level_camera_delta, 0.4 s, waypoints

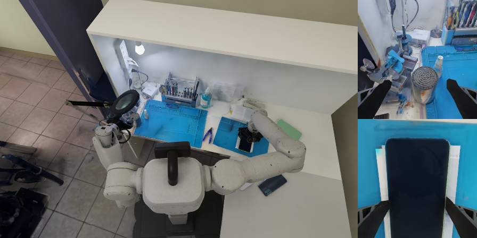R 421 1197 563, 0 100 0, -94 0 35, 76. L -342 1052 653, 20 57 80, 97 2 -26, 82. Camera 1215, -1 85 52, 100 2 0

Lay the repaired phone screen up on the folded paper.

R500500500500500500506
